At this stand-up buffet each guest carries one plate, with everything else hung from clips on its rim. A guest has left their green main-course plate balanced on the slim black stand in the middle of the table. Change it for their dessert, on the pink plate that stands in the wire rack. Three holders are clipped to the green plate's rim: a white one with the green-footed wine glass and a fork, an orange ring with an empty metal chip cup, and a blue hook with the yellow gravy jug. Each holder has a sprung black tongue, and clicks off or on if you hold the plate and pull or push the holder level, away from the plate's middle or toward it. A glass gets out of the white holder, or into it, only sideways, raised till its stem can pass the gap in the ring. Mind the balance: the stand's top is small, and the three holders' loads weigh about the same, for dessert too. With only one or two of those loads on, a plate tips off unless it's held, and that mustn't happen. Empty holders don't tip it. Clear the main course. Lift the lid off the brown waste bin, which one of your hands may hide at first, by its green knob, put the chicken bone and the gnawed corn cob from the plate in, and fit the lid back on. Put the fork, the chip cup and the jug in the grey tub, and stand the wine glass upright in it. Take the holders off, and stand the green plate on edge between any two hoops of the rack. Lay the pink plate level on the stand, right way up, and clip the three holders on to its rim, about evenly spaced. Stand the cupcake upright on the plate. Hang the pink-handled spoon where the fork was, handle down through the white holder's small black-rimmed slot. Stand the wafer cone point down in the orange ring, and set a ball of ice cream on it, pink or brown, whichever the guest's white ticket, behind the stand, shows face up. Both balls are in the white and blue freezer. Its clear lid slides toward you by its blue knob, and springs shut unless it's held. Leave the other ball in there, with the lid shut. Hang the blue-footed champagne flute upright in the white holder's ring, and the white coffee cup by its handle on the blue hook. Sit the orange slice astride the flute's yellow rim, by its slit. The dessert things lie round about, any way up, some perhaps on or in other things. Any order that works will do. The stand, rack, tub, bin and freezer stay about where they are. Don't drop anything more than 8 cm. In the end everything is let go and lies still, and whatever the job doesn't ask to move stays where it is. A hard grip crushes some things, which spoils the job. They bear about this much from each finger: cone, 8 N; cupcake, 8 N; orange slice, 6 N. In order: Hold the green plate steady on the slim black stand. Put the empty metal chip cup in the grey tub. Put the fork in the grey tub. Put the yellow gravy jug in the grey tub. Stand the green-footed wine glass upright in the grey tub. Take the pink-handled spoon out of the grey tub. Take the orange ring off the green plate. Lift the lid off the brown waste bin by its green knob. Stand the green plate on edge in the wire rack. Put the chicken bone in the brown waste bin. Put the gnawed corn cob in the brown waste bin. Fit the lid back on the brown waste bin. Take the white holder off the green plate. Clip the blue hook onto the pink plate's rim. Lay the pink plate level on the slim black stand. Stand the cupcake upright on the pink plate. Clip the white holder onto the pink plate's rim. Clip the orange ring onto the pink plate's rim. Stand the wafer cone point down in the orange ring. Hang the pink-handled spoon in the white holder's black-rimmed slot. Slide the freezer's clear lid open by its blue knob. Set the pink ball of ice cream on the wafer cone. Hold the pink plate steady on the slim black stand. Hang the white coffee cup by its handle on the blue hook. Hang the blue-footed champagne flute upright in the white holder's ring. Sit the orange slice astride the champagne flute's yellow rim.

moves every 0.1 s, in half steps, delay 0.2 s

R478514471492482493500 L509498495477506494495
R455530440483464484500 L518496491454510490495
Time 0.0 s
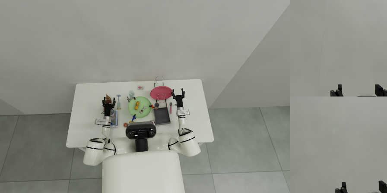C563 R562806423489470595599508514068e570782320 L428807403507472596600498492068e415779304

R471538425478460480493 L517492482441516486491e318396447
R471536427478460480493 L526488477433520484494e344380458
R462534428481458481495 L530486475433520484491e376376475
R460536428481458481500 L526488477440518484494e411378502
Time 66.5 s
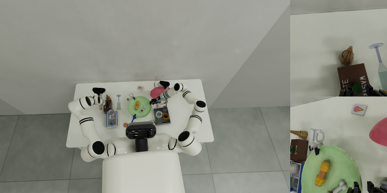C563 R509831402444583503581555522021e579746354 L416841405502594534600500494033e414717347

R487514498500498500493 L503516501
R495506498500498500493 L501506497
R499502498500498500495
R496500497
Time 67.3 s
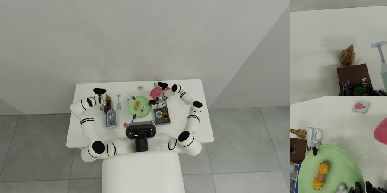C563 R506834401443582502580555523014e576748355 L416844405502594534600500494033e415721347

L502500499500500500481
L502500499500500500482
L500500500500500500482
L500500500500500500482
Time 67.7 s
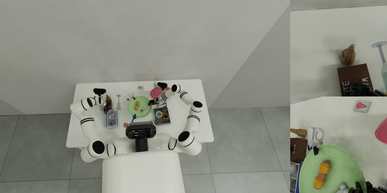C563 R506834401443582502580555523014e576748355 L416844405502594534600500495019e415721347

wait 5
R500502500500500500493
R500502500500500500493
hold
hold
hold
hold
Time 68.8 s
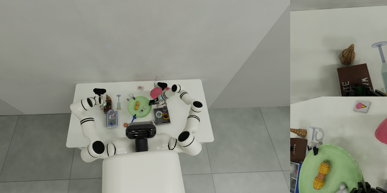C563 R507834401443582502580555523006e576748355 L416844405502594534600500495019e415721347

R500500500500500500494
R500500500500500500494
R500500500500500500495
hold
hold
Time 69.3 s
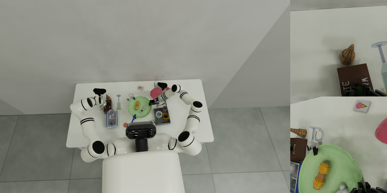C563 R507834401443582502580555523005e576748355 L416844405502594534600500495019e414720347

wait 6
L500482500
L500464500
L495466503501496497490
L490478503500494496490
L487494500498492492490
L480500501499488489490
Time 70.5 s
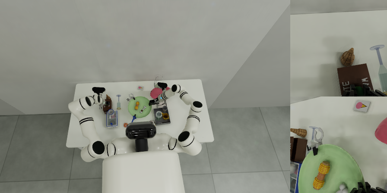C563 R507834401443582502580555523005e576748355 L416838405503594534600498497019e412717346

L439504496499472489490
L404506494498460488490
L396514492497462495490
L408522488498468501490
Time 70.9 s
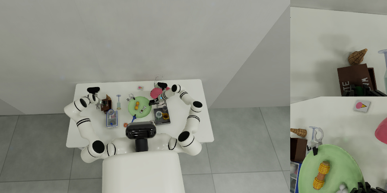C563 R507834401443582502580555523005e576748355 L405839405505594533598490515019e407720343

L447544485498482510490
L472560485499492519490
L500558491499502514490
L505546502500504509490
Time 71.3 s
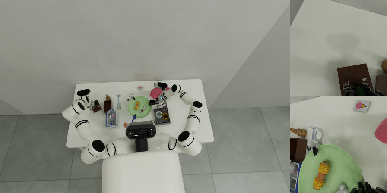C563 R507834401443582502580555523005e576748355 L390847402493594532595497531019e405726342

L498534501
L503526496
L499512498
L502506499
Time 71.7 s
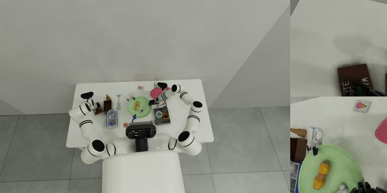C563 R507834401443582502580555523005e576748355 L391854402489594533595500530019e409733344

hold
hold
hold
hold
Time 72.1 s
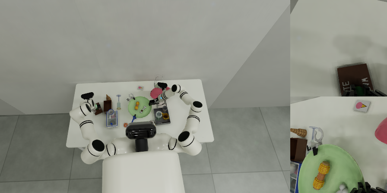C563 R507834401443582502580555523005e576748355 L391855402490594533595500530019e409734344

L500500500500500500514
L500500500500500500512
L500500500500500500509
hold
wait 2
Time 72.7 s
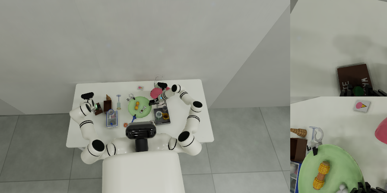C563 R507834401443582502580555523005e576748355 L391855402490594533595500530029e409732344

hold
L503480494
L504458486
L502448492
L503450494
L512464493500502500500
L514472497
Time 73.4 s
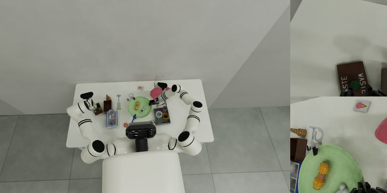C563 R507834401443582502580555523005e576748355 L393847399490594532595500530029e409724345

L539474497500506500500
L562470497500510500500
L588462499500514500500
L598458498498516501500
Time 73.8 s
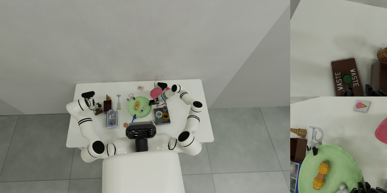C563 R507834401443582502580555523005e576748355 L401842398491594532597500526029e414715346

L606456496497520499500
L603456493496520500500
L601456490494522501500
L602458487492526502500
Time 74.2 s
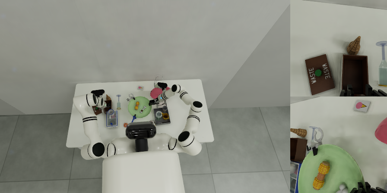C563 R507834401443582502580555523005e576748355 L421833396496595530599500514029e427705348

L603458484492526502500
L604456483490528503500
L603456481490528503491
L601456485490528503491
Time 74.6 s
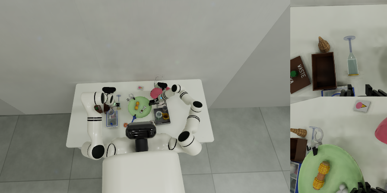C563 R507834401443582502580555523005e576748355 L443824393499597524600502495029e439697346

L603458484490532503495
L604460483489534501500
L603466481491538500500e527498495
L604472483494540501500
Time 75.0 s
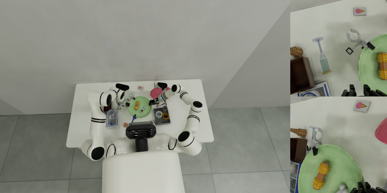C563 R507834401443582502580555523005e576748355 L464816389503599517596502472021e448694344

L606480482494546501500
L610484480494550501500
L562492485496528500500
L519500492498506501500
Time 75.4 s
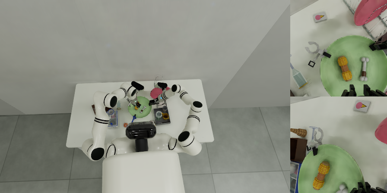C563 R507834401443582502580555523005e576748355 L486811386507599511582500442021e454695343

L495502498
hold
hold
hold
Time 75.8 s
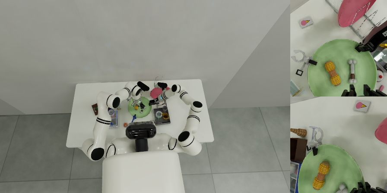C563 R507834401443582502580555523005e576748355 L489811385507599510580500440021e456697343

hold
L506518506506500494500
L512538510513500491500
L511548508515500490500
L512548510514500488500
L512548510514500488500
L511548508513498491500
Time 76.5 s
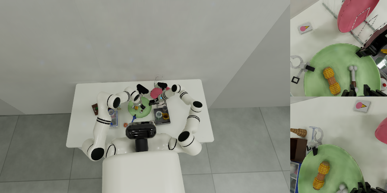C563 R507834401443582502580555523005e576748355 L491819388515597520580500440021e457698343

L505530502506500494500
L501512497
L503516505
L508530507
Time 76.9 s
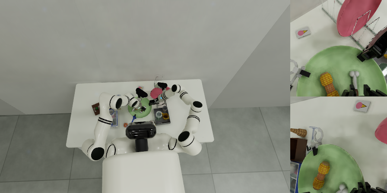C563 R507834401443582502580555523005e576748355 L492825389519595526580500440021e458703345

L507536505
L507534505
L505530504
L503526501
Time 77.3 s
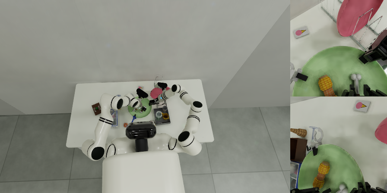C563 R507834401443582502580555523005e576748355 L494831391519595526580500440021e459707346

L500516500
L498506501
L498502501501500502479
L500502500500500500479
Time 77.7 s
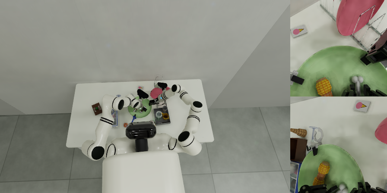C563 R507834401443582502580555523005e576748355 L495834391519595526580500440021e459711346

L502502499500500500491
L502502499500500500493
L500500500500500500493
L500500500500500500493
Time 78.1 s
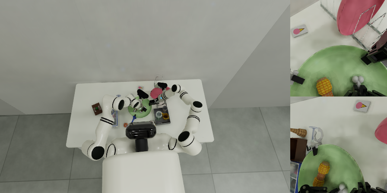C563 R507834401444583502580555523005e576748355 L495834391519595526580500440008e460710346

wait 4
L500480500
L500460500
L497458504502496499493
L493470504
L483480507501492497493
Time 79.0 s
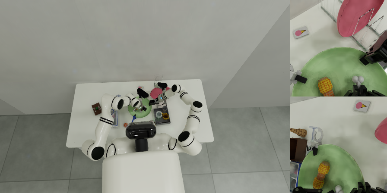C563 R507834401444582502580555523005e576748355 L494828391519595526581500441008e459707346

L477482512501488497493
L440476523500470496493
L410470534501454493493
L391486537503456494493
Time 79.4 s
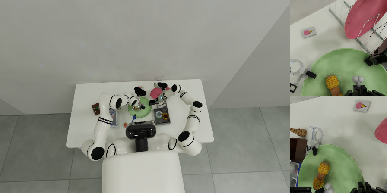C563 R507834401444582502580555523005e576748355 L488824393518594528587498451008e455702345

L389504529502464495493
L386522520498472496493
L389528520499476498493
L389534518499478498493
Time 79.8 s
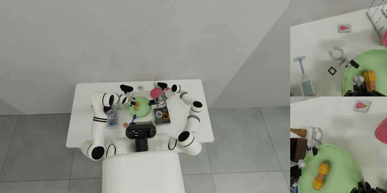C563 R507834401444582502580555523005e576748355 L465824400513593533597495476008e444701347

L389536518499480498493
L390538515500478500493
L390540515498478501493
L392546514497476504493
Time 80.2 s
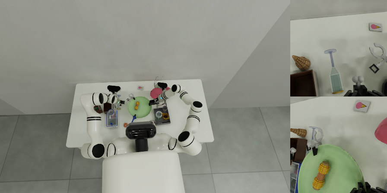C563 R507834401444582502580555523005e576748355 L443832404508594535599494492008e431708349

L391550512498472505493
L425544504497480506493
L450534499497486506493
L476526501499492503493
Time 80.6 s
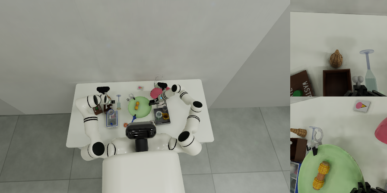C563 R507834401444582502580555523005e576748355 L422840407499594534600498508008e423716350

L486524499
L494530497
L499536498
L503534496
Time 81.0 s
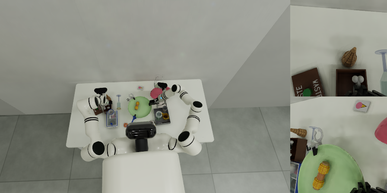C563 R507834401444582502580555523005e576748355 L418846407496594534599500512008e423722350

L503526496
L501514497
L501504497
hold
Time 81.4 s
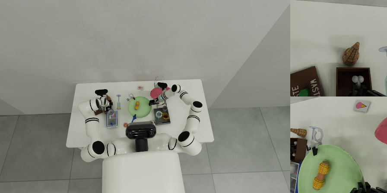C563 R507834401444582502580555523005e576748355 L418851407496594534599499512008e423727350

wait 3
L501500502500500500514
L501500502500500500508
L500500500500500500505
hold
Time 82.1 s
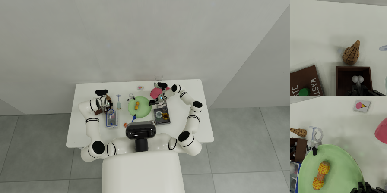C563 R507834401443582502580555523005e576748355 L418851407496594534599499512016e423727350

hold
hold
L501480493
L501458486
L502450490
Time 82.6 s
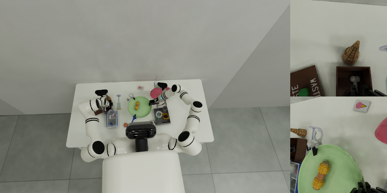C563 R507834401443582502580555523005e576748355 L419850405497594533599499512016e423725350

L502452492
L510464493501502502500
L513472495
L541470492496506502506
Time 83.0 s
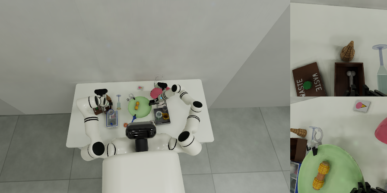C563 R507834401443582502580555523005e576748355 L420841403496594533599500511016e425715350

L561462491494510501506
L586454491493516499500
L595450486493516499500
L600448488494516501508
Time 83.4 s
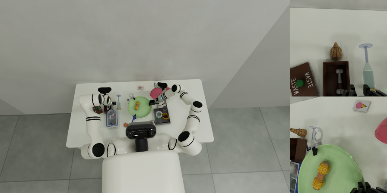C563 R507834401443582502580555523005e576748355 L432834401498595530600501504021e433707349

L598450484492516502508
L600450483491516500505
L599448486491516500500
L599448486494516501508
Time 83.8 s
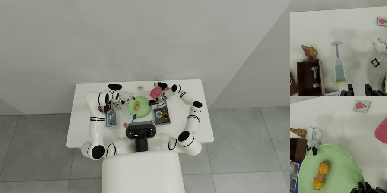C563 R507834401443582502580555523005e576748355 L452823398501597524600501493029e444699347

L600450483494518501508
L598450484492518502505e535490486
L599448486492516502500
L556472491496510500500
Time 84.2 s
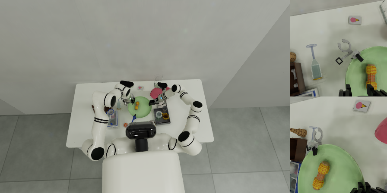C563 R507834401443582502580555523005e576748355 L473812395503598519598501482036e453695343

L515494494
L494502497
hold
hold
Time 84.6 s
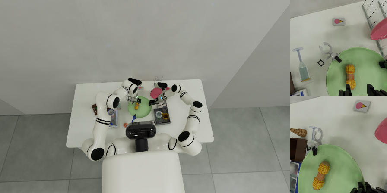C563 R507834401443582502580555523005e576748355 L481808394504598517597500477036e456695342

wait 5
L502526504
L504552507498498501500
L504566507
L504566507501498502500
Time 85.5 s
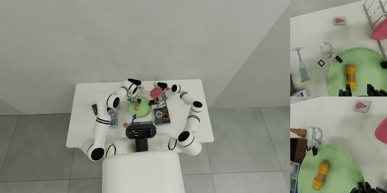C563 R507834401443582502580555523005e576748355 L480813395503599517598501478036e457699343

L502558508
L505552509
L503546510
L503542505
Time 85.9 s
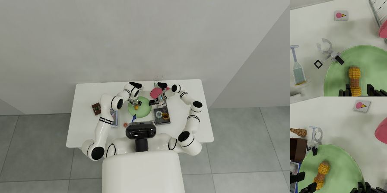C563 R507834401443582502580555523005e576748355 L481825396502599517598501479036e459708346

L501534506
L503528505
L502516504
L501506502
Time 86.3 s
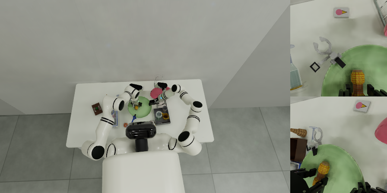C563 R507834401443582502580555523005e576748355 L481832397502599517598501479036e459715347

L502500504500500500464
L501500502500500500464
L502500499500500500478
L502500499500500500482
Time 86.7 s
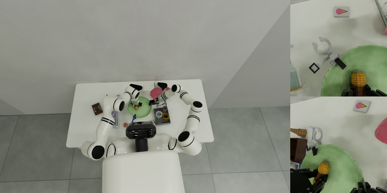C563 R507834401444583502580555523005e576748355 L481833398502599517598501479019e459717347

L502500499500500500482
L500500500500500500482
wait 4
L500480500
L500460500
L499458507
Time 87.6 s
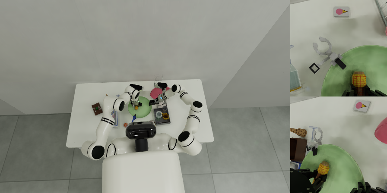C563 R506834401443582502580555523005e576748355 L481832397502599516598502479019e459715347

L494468506
L486480503500496500490
L482482505500494500490
L446482508502488499490
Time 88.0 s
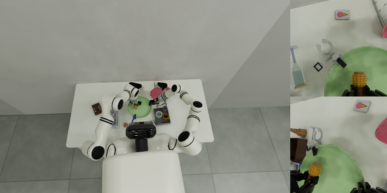C563 R506834401443582502580555523005e576748355 L479826397502599516598502480018e457710347

L412482513502482499490
L392496519502482499490
L392510519502486499490
L388522514500486500490
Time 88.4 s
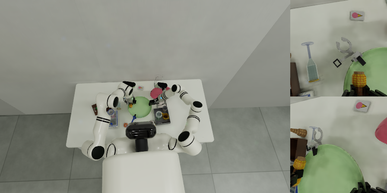C563 R507834401443582502580555523005e576748355 L465823399501599517599501489018e449706348

L388526514500488500490
L389530513502488499490
L390530515502486499490
L392538514502484499490
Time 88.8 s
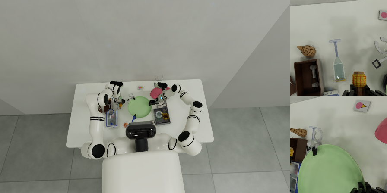C563 R507834401443582502580555523005e576748355 L443829401500599517600501496018e436710350

L394544513501484497490e428558497
L412554508499484498490e443570494
L422558507500482500490
L459548499499490498490
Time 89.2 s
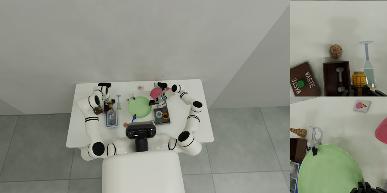C563 R507834401443582502580555523005e576748355 L422837405498598518600500507018e424719350

L480532497499494498490
L494526501
L496530500
L501528497
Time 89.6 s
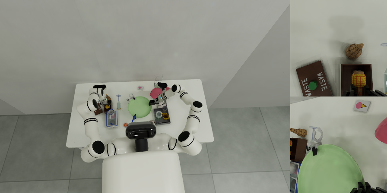C563 R507834401443582502580555523005e576748355 L416845405498598517599500512018e420729349

L501524497
L500512500
L500504500
hold
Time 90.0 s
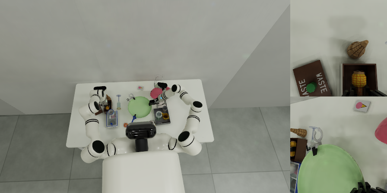C563 R507834401443582502580555523005e576748355 L416850404498599517599500512018e421734348

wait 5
L498500501500500500514
L498500501500500500509
L499500498500500500507
L501500497
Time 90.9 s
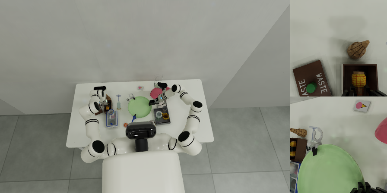C563 R507834401443582502580555523005e576748355 L415850405498598517599500512027e421735348

hold
L497498504
L497480499
L501464493
